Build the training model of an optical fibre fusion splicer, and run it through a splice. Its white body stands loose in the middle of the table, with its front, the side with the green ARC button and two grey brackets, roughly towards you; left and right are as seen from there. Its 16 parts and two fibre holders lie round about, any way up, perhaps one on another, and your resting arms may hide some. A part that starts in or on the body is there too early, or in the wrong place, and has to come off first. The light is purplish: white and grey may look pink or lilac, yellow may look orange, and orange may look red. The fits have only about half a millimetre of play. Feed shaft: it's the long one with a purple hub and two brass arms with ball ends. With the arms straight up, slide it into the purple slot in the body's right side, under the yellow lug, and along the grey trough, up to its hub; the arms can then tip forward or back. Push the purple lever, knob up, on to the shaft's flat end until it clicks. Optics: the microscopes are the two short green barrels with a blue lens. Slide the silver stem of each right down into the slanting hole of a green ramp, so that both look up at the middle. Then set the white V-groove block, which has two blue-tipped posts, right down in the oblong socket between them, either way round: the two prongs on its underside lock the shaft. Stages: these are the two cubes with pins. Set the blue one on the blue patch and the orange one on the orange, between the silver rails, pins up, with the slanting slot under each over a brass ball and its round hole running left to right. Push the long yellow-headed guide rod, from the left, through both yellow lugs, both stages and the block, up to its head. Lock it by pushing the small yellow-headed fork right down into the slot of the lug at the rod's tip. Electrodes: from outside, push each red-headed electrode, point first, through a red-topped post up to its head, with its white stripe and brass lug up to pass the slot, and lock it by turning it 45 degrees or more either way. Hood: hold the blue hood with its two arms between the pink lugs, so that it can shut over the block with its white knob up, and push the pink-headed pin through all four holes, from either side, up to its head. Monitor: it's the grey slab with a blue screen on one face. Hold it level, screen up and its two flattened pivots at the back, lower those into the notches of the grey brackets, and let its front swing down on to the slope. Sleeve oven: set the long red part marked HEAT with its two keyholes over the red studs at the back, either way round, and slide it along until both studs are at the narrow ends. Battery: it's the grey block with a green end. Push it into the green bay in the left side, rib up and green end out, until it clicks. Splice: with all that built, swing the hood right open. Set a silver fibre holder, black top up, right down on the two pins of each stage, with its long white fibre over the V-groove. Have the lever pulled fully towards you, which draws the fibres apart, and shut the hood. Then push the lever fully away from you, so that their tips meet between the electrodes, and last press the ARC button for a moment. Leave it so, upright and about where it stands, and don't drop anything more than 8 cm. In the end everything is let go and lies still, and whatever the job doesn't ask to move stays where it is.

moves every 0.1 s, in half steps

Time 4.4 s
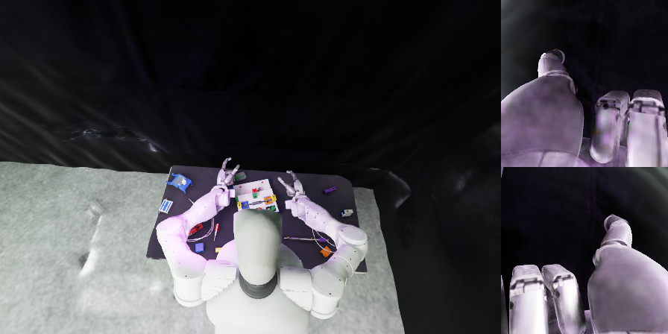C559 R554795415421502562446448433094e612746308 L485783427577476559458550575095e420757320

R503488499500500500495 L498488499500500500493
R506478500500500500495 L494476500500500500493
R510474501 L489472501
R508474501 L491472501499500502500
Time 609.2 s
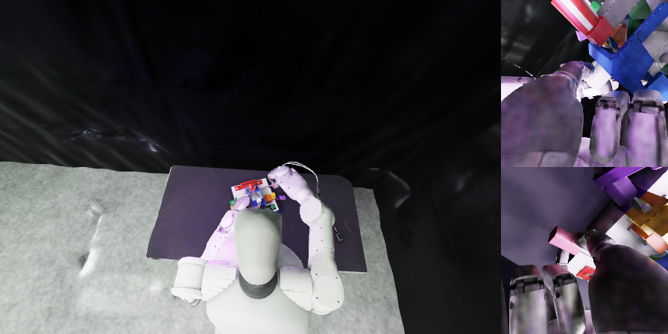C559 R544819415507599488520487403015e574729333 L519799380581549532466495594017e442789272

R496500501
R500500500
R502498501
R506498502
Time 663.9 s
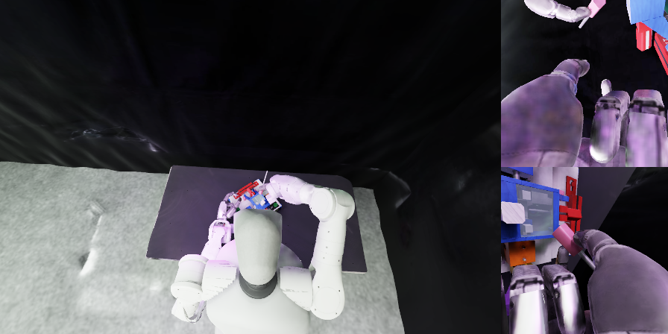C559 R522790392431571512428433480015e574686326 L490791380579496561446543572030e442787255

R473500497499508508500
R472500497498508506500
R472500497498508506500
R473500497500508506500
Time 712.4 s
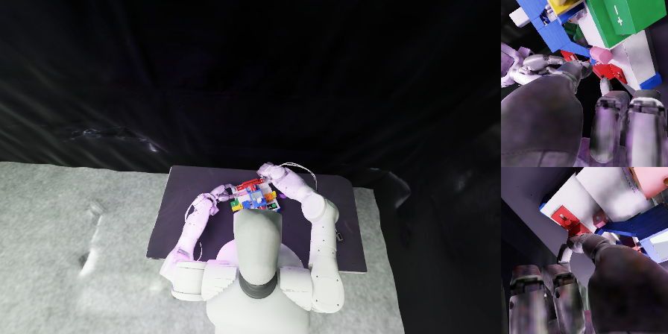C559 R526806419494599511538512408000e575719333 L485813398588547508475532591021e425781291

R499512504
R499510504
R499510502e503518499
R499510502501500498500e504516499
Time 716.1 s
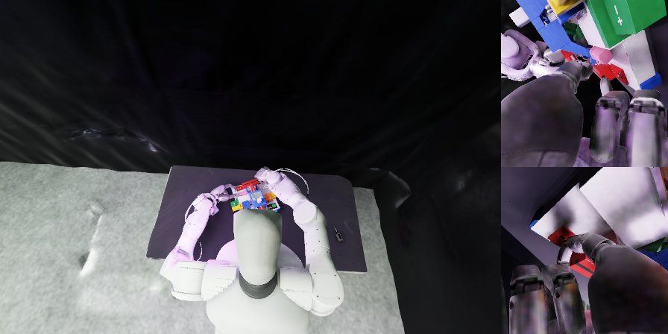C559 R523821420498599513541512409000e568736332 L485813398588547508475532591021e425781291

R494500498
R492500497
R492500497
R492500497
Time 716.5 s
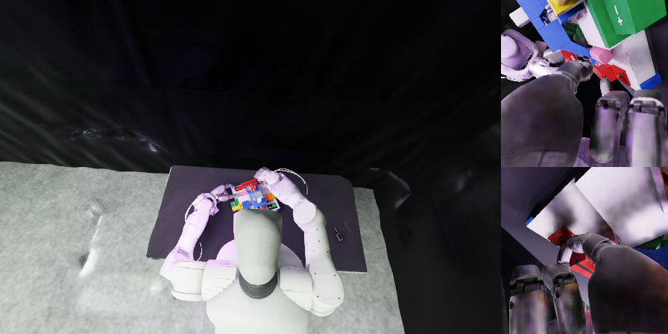C559 R522821420498599513541512409000e568736332 L485813398588547508475532591021e425781291

R492500497
R492500497
hold
hold
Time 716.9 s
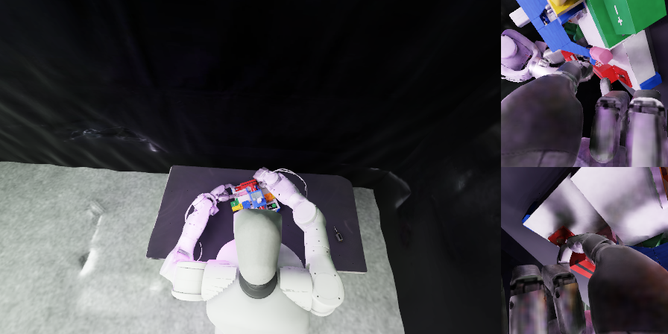C559 R521821419498599513541512409000e568736332 L485813398588547508475532591021e425781291

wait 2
R506496502
R511492504
R511482504
R506474502
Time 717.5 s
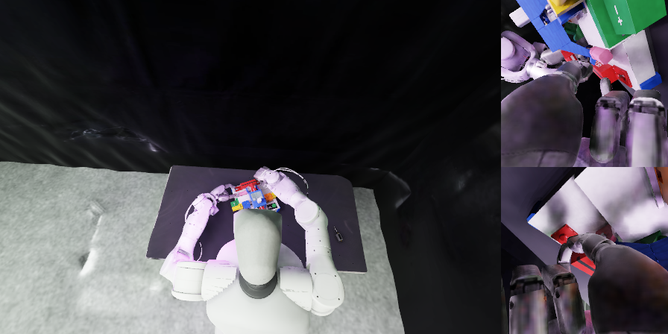C559 R522818420498599513541512410000e570734332 L485813398588547508475532591021e425781291

R505472504
R503484503
R503484503
R504476501
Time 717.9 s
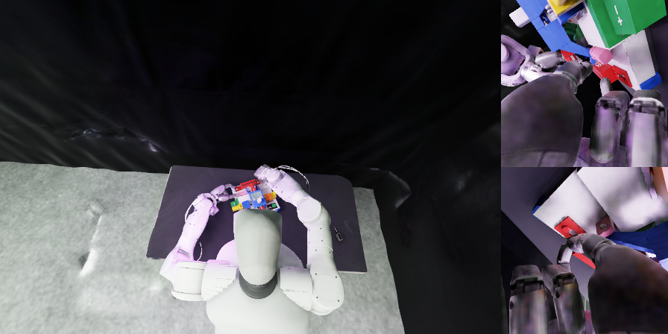C559 R523814420498599513541512410000e572730333 L485813398588547508475532591021e425781291

R506472502
R504484501
R503496503
hold
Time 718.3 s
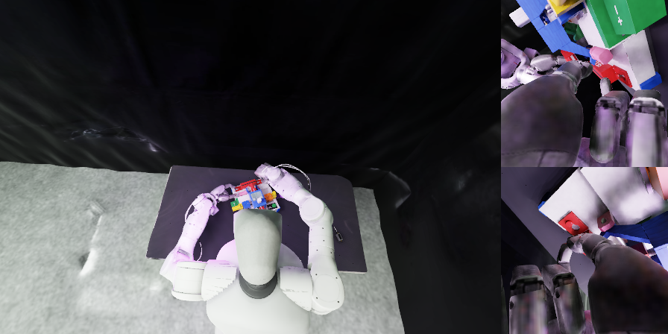C559 R523811420498599513541512409000e573728333 L485813398588547508475532591021e425781291

hold
hold
L505490498500498500513
L509480492502498501513
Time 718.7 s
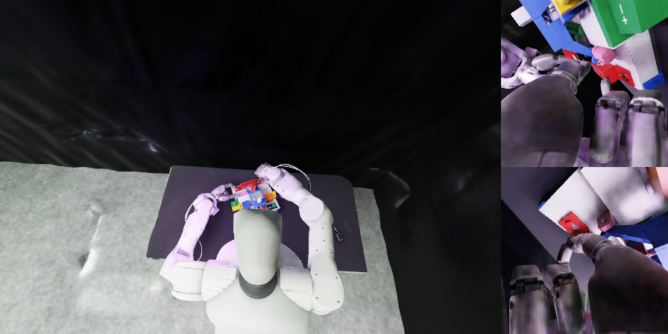C559 R523811420498599513541512409000e573728333 L486811398588547509474531591029e425781290

L510478491504500501506
L510478491
L509476492504498501500
L509476492
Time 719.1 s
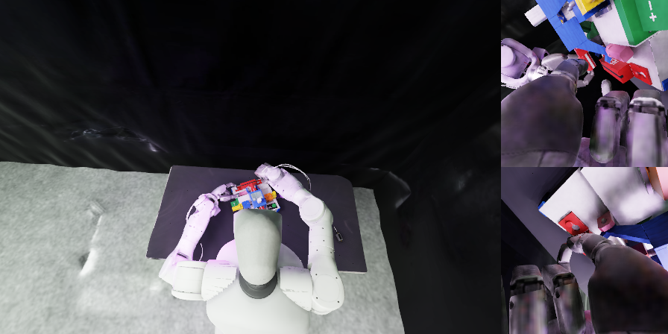C559 R523811420498599513541512409000e573728333 L488806396588547511473529592032e424781288

L510478491504500501500
L509482492
L509484492504498501500
L512480489506498502500
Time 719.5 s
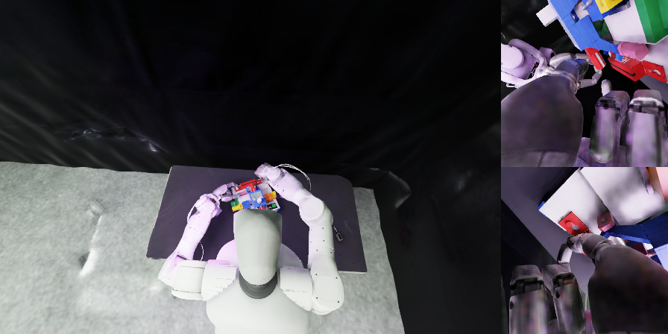C559 R523811420498599513541512409000e573728333 L490801394587548513472525593032e424782286

L515480488
L514480490504498501500
L514480490506498502500
L515480488506498502500
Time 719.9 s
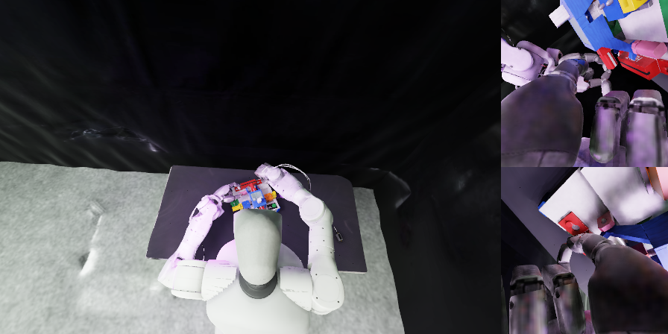C559 R523811420498599513541512409000e573728333 L493797392586548516471522593032e424782284

L515480488
L511486491504500501500
L514488490506500502500
L518488485506498502500
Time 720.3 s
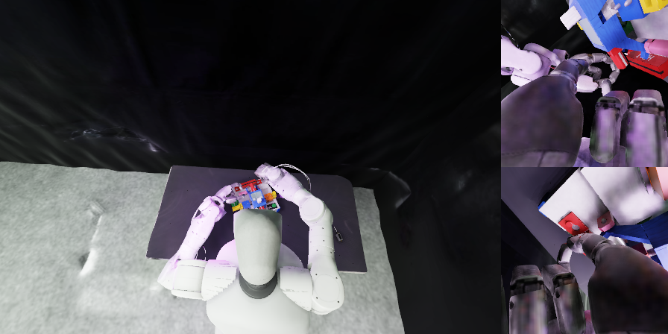C559 R523811420498599513541512409000e573728333 L496793389585549518470518594032e424782283

L518488483506498502500
L520488484506498502500
L520490486508498503500
L520490484508498503500
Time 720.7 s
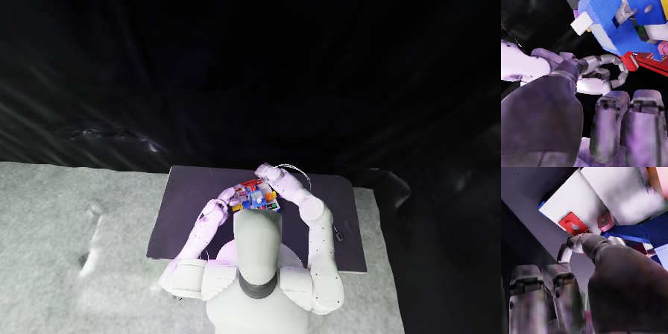C559 R523811420498599513541512409000e573728333 L500791386584549522468512594032e425783280

L518488485
L515490488504500501500
L514500490506498502500
L515506488506498502500
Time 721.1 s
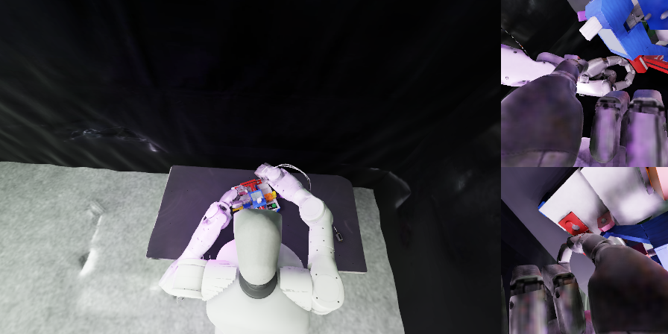C559 R523811420498599513541512409000e573728333 L503790383583550525467508594032e426784278

L515506488
L512504489504500501500e518510485
L511504491e520510484
L511504491502500501500
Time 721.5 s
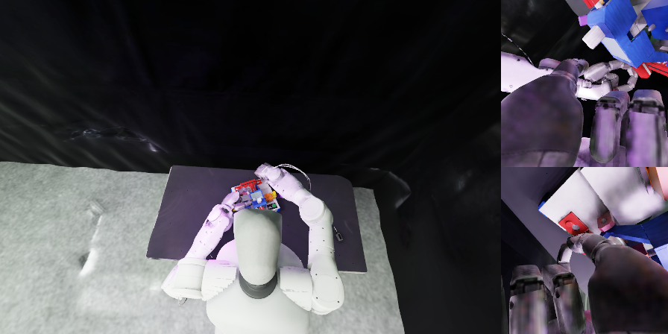C559 R523811420498599513541512409000e573728333 L506791381583550526466506594032e429785276

L509504492504500501500
L508504494
L508504494502498501500
L506502496e515506486
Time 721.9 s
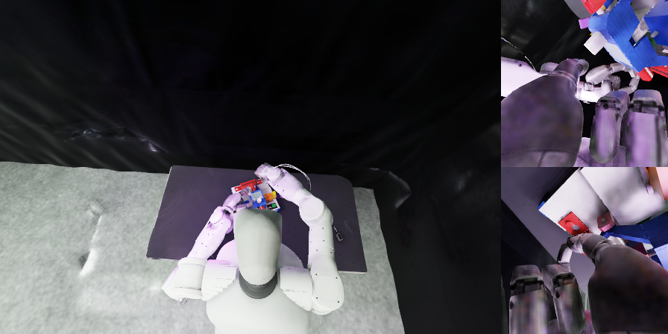C559 R523811420498599513541512409000e573728333 L507792380582550528466504594032e429785275

L506502496502500501500e517506487
L508502494
L506504494502500501500
L506502496
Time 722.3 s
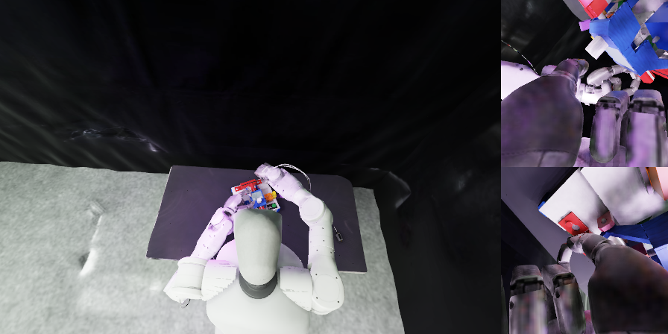C559 R523811420498599513541512409000e573728333 L509792378582550529465503594032e432786272

L508502496502500501500
L506502496504500501500e515506488
L506502496e518506485
L508502494503500499500
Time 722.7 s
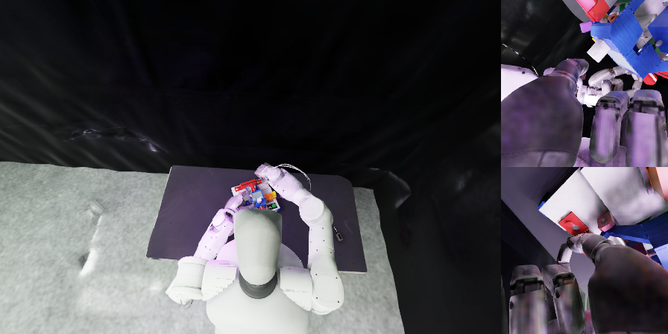C559 R523811420498599513541512409000e573728333 L510793378581550530465500594032e434787271

L506502494
L503502497
hold
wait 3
L508504503
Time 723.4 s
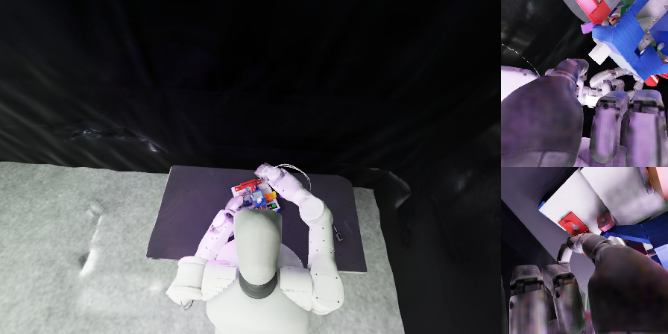C559 R523811420498599513541512409000e573728333 L511793377581550530465500594032e434787270

L515510505
L515508505500498500500
L513506505
L513508505
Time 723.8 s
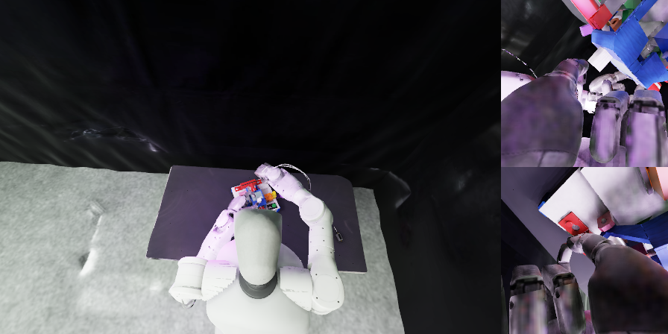C559 R523811420498599513541512409000e573728333 L514795378581550531465500594032e437788271

L511506504e522506499
L509506505e522506497
L506504502
L506502502
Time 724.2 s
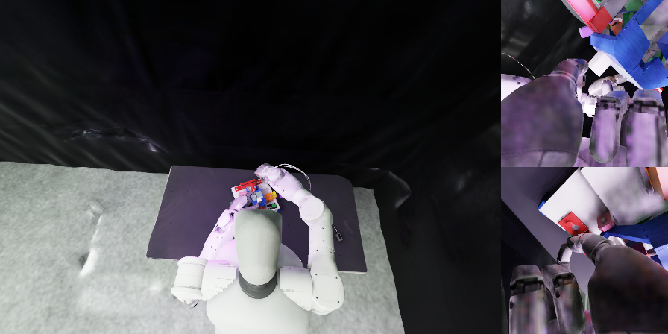C559 R523811420498599513541512409000e573728333 L516796379581550531464500593032e440789271

L508504503
L508504503
L506504502
L506504502
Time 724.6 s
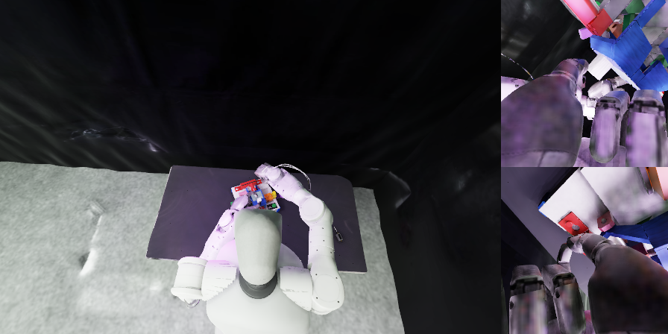C559 R523811420498599513541512409000e573728333 L517797379581550531464500593032e441789272

L508504503e518504496
L508502503e518504496
L508504503
L506504502
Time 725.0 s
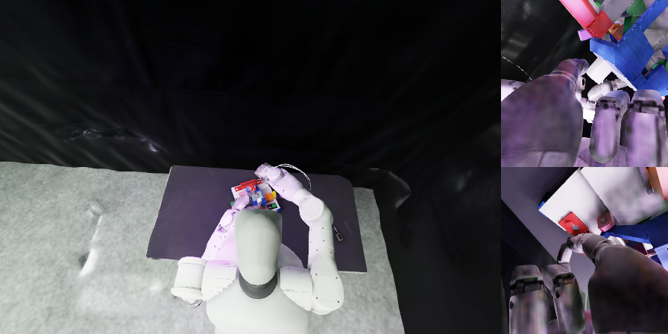C559 R523811420498599513541512409000e573728333 L519798380581550531464500593032e444790272

L506502502
L506504502
L506504502
L506502502
